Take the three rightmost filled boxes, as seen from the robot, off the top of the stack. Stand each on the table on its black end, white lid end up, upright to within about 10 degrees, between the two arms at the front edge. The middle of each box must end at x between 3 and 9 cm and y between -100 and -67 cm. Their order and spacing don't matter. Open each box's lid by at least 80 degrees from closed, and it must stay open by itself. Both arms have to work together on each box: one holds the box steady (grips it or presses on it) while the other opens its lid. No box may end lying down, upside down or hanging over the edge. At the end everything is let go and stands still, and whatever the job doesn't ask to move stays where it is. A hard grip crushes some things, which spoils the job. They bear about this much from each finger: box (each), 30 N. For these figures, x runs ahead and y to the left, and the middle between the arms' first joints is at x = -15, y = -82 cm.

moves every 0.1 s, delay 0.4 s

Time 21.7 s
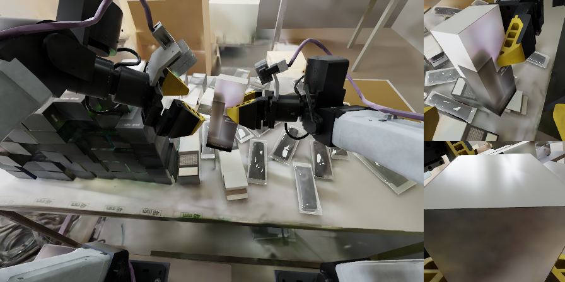C552 R503576330402512517520531593048 L487564321578558522530497405094

R501512491516493495500 L512503490496515498500
R501508493512494496500 L511502490496512498500
R501507494509495497500 L510501490495509498500
R501507494507495497500 L509501492495508498500
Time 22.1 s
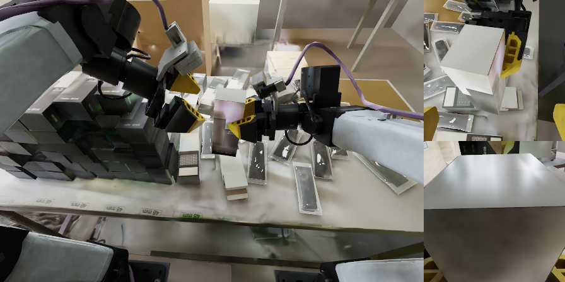C552 R503582327402517514515506599048 L489566323580560505510496401094

R501506495506496498500 L510502493494507498500
R501506495505496498500 L510502494494507498500
R501505496503497498500 L508502493494506498500
R501504497 L505500492495504497500
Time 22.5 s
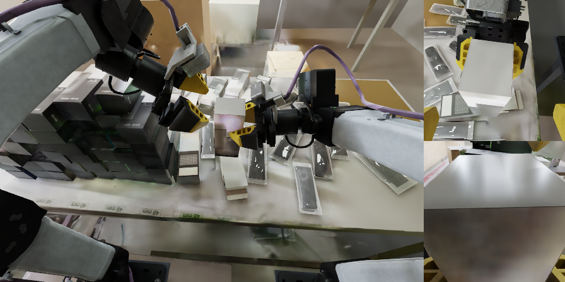C552 R504585325403520512510491599048 L492567323580560498500497400094

R500502498 L502499492495503497500
R500501499496499500500 L501499491495502497500
R500500500496499500500 L501499492494502498500
R500500500495499500500 L501499492494501498500
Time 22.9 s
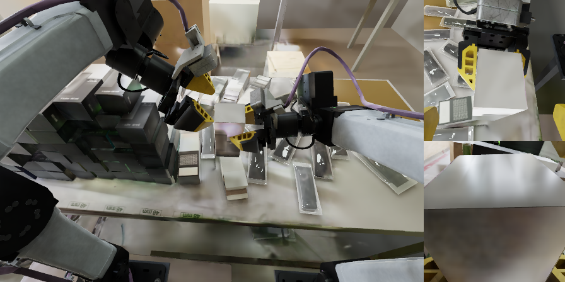C552 R504586324403521511507482598048 L495568324580560494496496400094

R500500500496500501500 L501500493495501498500
R500499499497500501500 L501500496497501499500
L500501497
hold
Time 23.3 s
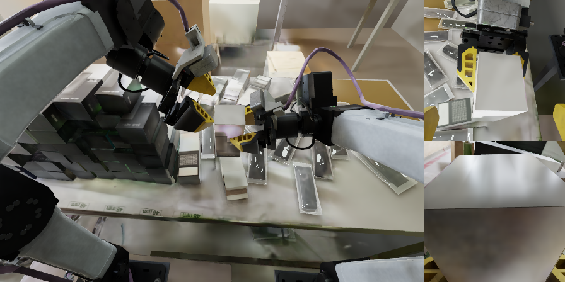C552 R504586324403521510506482598048 L495568323580559493495495400094

hold
hold
hold
hold
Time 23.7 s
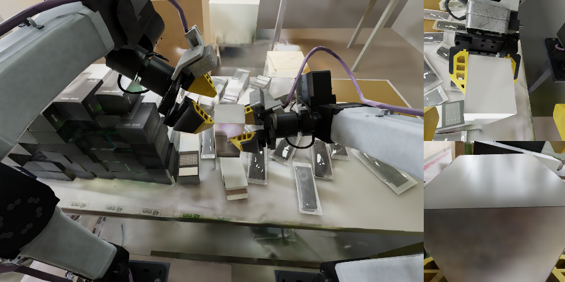C552 R504586324403522510506484598048 L495567322581558490494492401094

L508512504
L516522508
L521529511
L522528516
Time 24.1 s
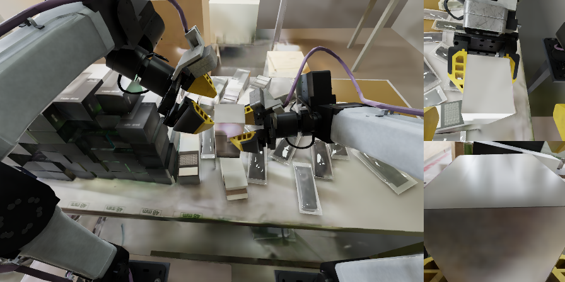C552 R504586324403522510507485599048 L495568322581558490493492401094

L514517523
L508508527502497500500
L503501528502497500500
L502496526503498500500
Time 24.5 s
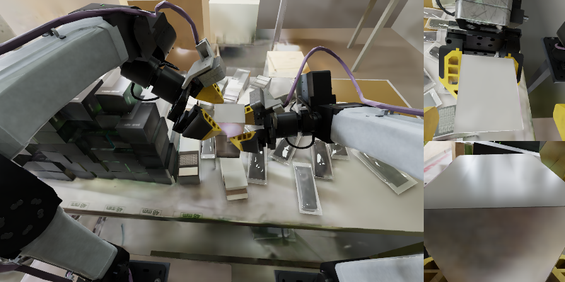C552 R504586324403521510506485599048 L500575322581558487491490401094

L500494518503498500500
R499501498 L498495514504498500500
R499501497 L497496513505498500500
R499501497 L497496513506498500500
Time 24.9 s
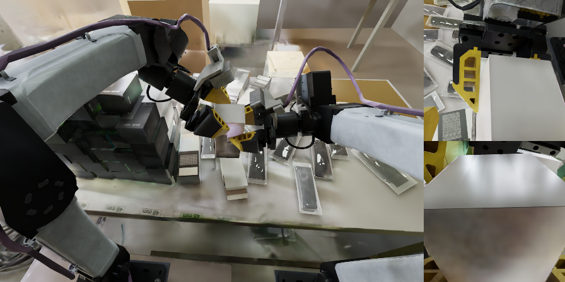C552 R504586325403521510507485599048 L503578328581557485491487401094

R499501497 L497493512506498500500
R499501497 L497491512506498500500
R499500498 L497488511505498500500
R499500498 L497488511505498500500
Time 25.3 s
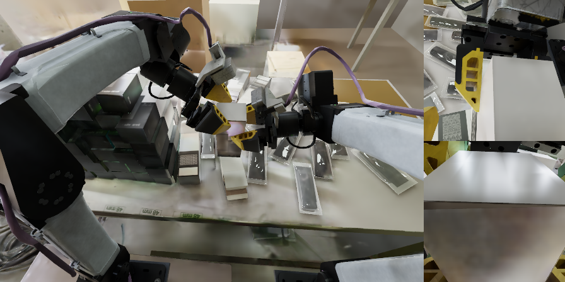C552 R505586325403521511508485599048 L504577328581557484491486401094

R499499498 L497488510505498500500
R499498499 L497489509504498501500
R499498499 L497489510503498501500
R499497500 L497489511502497501500
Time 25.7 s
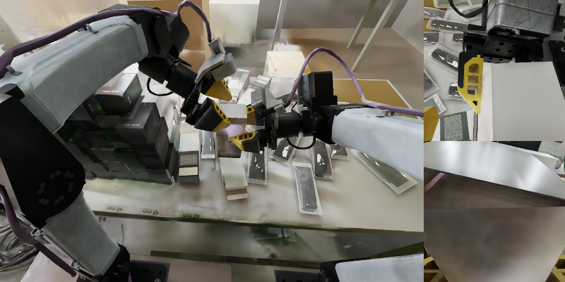C552 R505587325403521511508486599048 L504574328581557485491488401094

R499497500 L496491514501497502500
R499497501 L496494516500498502500
R500498501 L496497515499498502500
R501499502 L496501513498498503500
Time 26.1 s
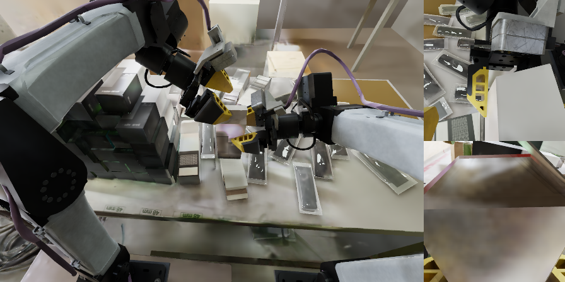C552 R505587324403521510507485599048 L504569330582556487491491401094

R501500503 L496502508498499503500
R501500503 L496500508
R501500503 L496500508
R501500503 L496501508
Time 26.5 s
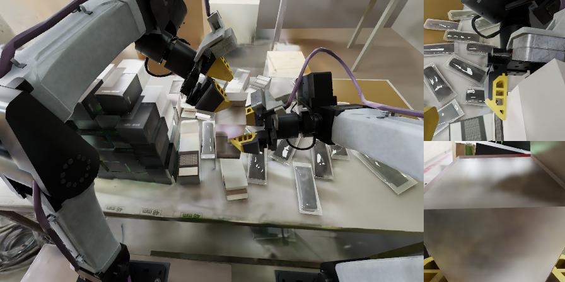C552 R504586323403521509506485599048 L504566335582556489492493401094

R501500503 L496501508
R501500503 L495502505
R501501503 L495502503
R501501502 L495503500
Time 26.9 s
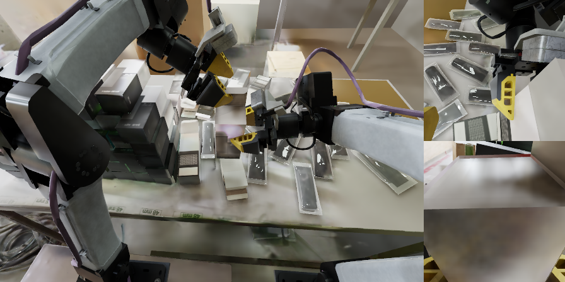C552 R504586323403520509506485599048 L505565338582556489491493401094

R500500502 L496502500
R500501502 L496502501
L496502501
R501501502 L497502501
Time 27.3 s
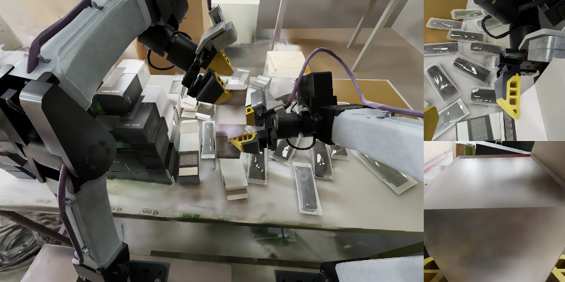C552 R504586324403520509506485599048 L505565339582557489491492401094

R501501502 L497503501
L498503501
L499502501
hold
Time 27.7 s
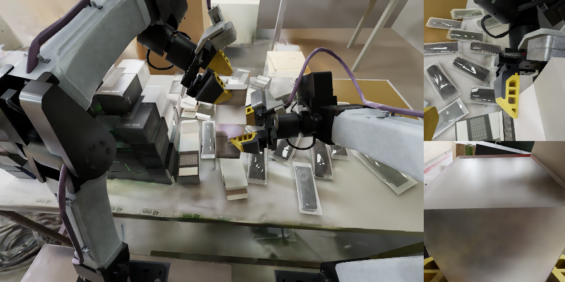C552 R504586324403520509506485599048 L504565339582557489492492401094

hold
hold
hold
hold
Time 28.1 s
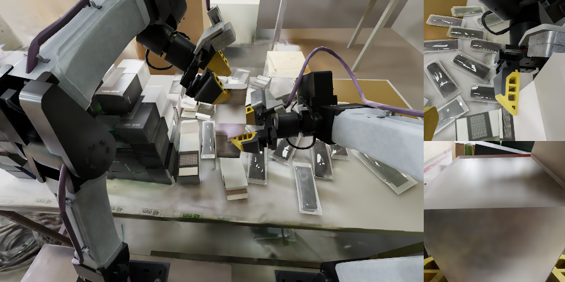C552 R504586324403521510507484599048 L504566339581558489492492401094

L494500496
L487501492
L473499491500496501500
L462493489500493501500
L465485489502493500500
L470481490504490503500
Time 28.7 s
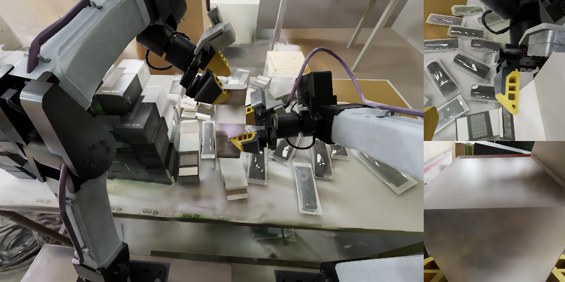C552 R504586324403521510507485599048 L503567339581558489493491401094

L476484490503486506500
R491505489498500500500 L479487493501483508500
R482511478495500500500 L479487497501480509500
R480514473494500500500 L483488501501482508500
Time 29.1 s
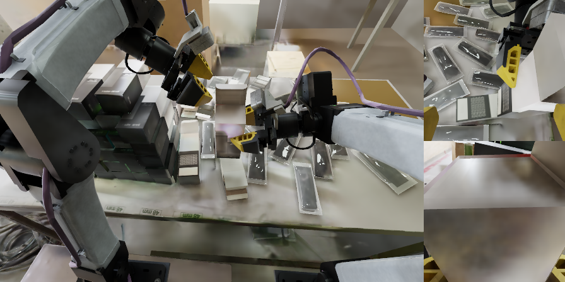C552 R504586324403521510507485599048 L491566339580559496502491400094

R477512470494500501500 L484491503501482508500
R477509474496502501500 L483492503501481508500
R478509475496503502500 L483492503501481508500
R473508478496503502500 L482489502502480508500
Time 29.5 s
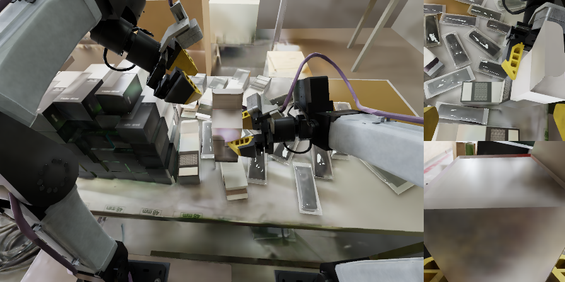C552 R500590319403522507505490599048 L485562337575566509518493402094

R469506483497504502500 L481488503502480508500
R470504488498504502500 L483488503503481507500
R467502492499505502500 L483487503503481507500
R465502497499506502500 L483484503504481508500
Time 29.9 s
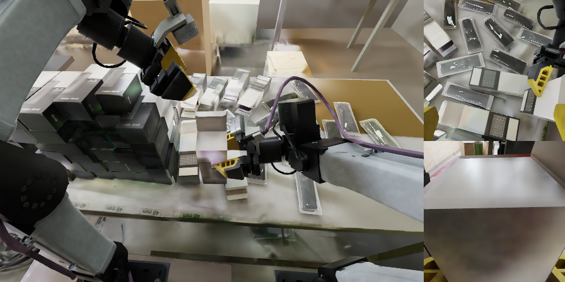C552 R492595309403523504503496600048 L481561338566572519534494406094

R464504498498506502500 L484483503505482507500
R465510499498506502500 L482481502506480509500
R465513501498506502500 L479481501505477510500
R476508503500506503500 L485482499505482507500
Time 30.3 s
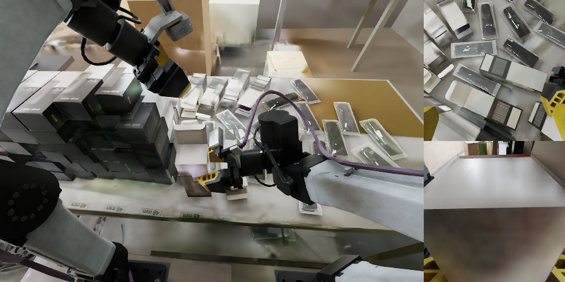C552 R481597303403523501501499600048 L476560339556578529550496413094

R487514506501506503500 L482483499505481508500
R496518508504506505500 L478485499504479509500
R499522506504505504500 L473484500505476510500
R501522503502504503500 L469485500505474511500
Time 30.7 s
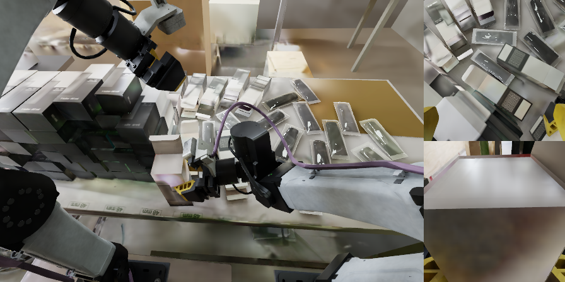C552 R469604300404526500501505600048 L470557341542582540565504424094

R501509503504503504500 L465490500504473511500
R502506503504503504500 L462492500505472512500
R503505501502502503500 L462494500505474511500
R504505500501502502500 L464494500506476510500
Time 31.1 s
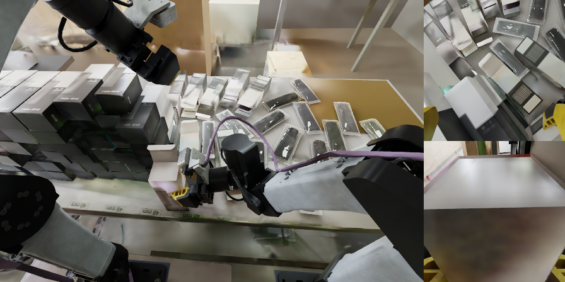C552 R468611301403526503504505600048 L465555342527584546576511436094

R504504498 L467495499505479509500
R504504497 L477495498505485506500
R504504497 L479494499505487505500
R504504498 L480495499505488504500
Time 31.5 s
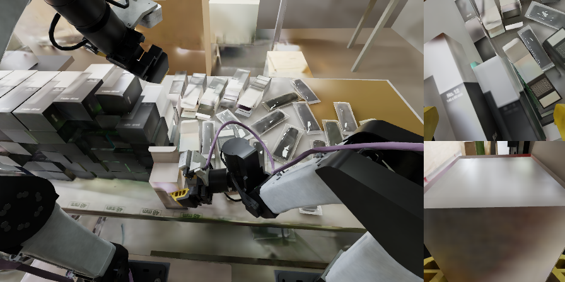C552 R467613302403522504504501600048 L454556342504586551587522457094

R503504499 L481494499505488504500
R502503499 L482494499505489504500
R501503500 L484493499505490504500
R501503500 L484494499505490504500
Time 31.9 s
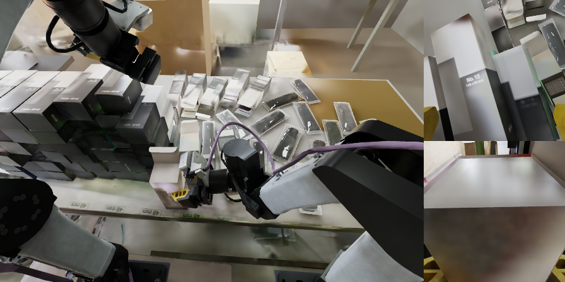C552 R468613302402522504504500600048 L449556342493586551590527467094

R501503500 L484495499505490504500
R501503500 L486495499504492503500
R501503500 L489493499505494502500
R501503500 L492492499505495501500
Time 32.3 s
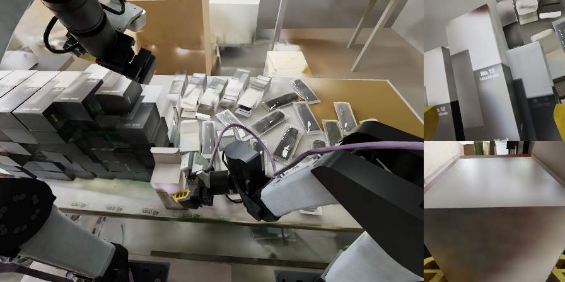C552 R468613302402521505505501600048 L446556343487585551591530473094

R501503499 L494492499505496501500
R500503499 L494492499505496501500
R500503499 L495493499505496501500
R501503500 L496493499505497501500
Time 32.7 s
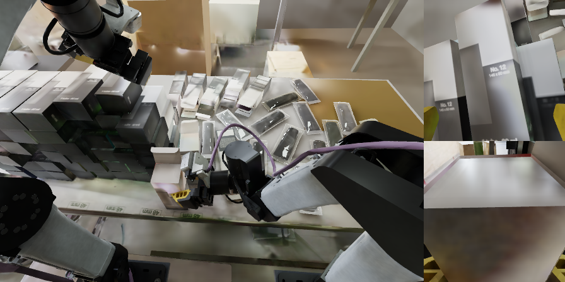C552 R468613302402521505505501600048 L443557343483585550592532476094

R501503500 L497494500504498500500
R501503499 L499496501
R500503499 L500500502
R500503499 L500501502
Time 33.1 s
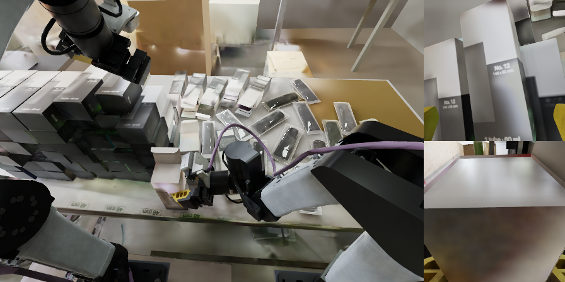C552 R468613302402521505505501600048 L442556342481584551592533480094

R501503499
R501503499
R501503500
R500502499499500499532 L500511499499498500500
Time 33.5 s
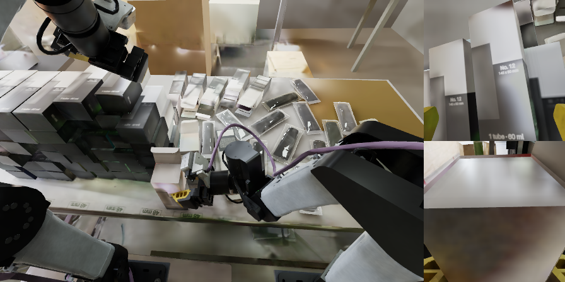C552 R468613302402521505505501600048 L442555342481582553592534481094

R500502499499500499532 L499521497499495500500
R510492500501500500520 L497528495499493500500
R519477502504500503500 L498526496502492500500
R528468501504500505500 L499518499504493500500
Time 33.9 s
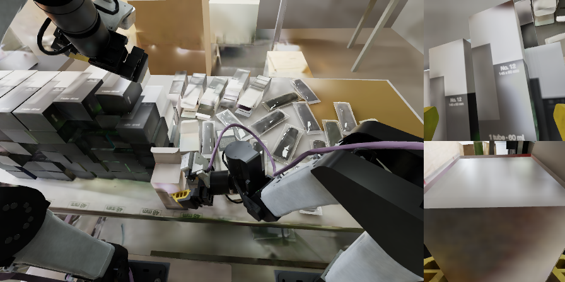C552 R468614302403522505506502600059 L442555342481582553592534482094

R531461499505498506500 L501513501505495500500
R531460499499498507500 L503506503504497500500
R532461500493499508500 L506506502
R527467499491499508500 L507506501
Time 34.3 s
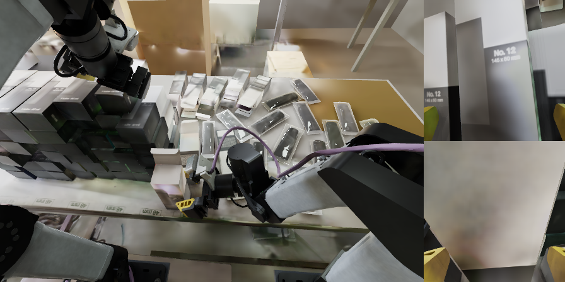C552 R473616301404527507509507599079 L440566340477585548593534487094

R527467498487500508500 L510506499500501499500
R527465499484501509500 L513505498
R524466499486501508500 L514504498499502498500
R522463502484501509500 L517505497499502497500
